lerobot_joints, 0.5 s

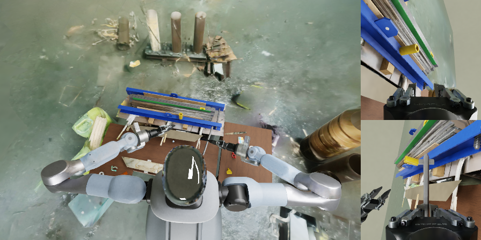R joints -74 -5 4 119 127 -17 -28, 350 -149 658, 38 86 -34, 9 -40 -91, 11. L joints -34 -5 87 -129 -148 10 -1, 413 84 719, 51 -77 -39, 2 -44 90, 35. Camera -101 0 1794, 46 3 -88, 4 -100 -2
{"right_j1.pos": -74.3, "right_j2.pos": -4.9, "right_j3.pos": 3.6, "right_j4.pos": 118.6, "right_j5.pos": 126.6, "right_j6.pos": -17.4, "right_j7.pos": -28.3, "right_grip.pos": 11, "left_j1.pos": -34.0, "left_j2.pos": -5.0, "left_j3.pos": 87.2, "left_j4.pos": -128.8, "left_j5.pos": -147.5, "left_j6.pos": 9.6, "left_j7.pos": -1.2, "left_grip.pos": 34}

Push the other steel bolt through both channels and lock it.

{"right_j1.pos": -68.9, "right_j2.pos": 17.2, "right_j3.pos": 5.4, "right_j4.pos": 117.3, "right_j5.pos": 121.3, "right_j6.pos": -21.8, "right_j7.pos": -25.0, "right_grip.pos": 0, "left_j1.pos": -16.9, "left_j2.pos": -9.1, "left_j3.pos": 99.7, "left_j4.pos": -126.6, "left_j5.pos": -148.5, "left_j6.pos": 0.3, "left_j7.pos": 39.1, "left_grip.pos": 33}
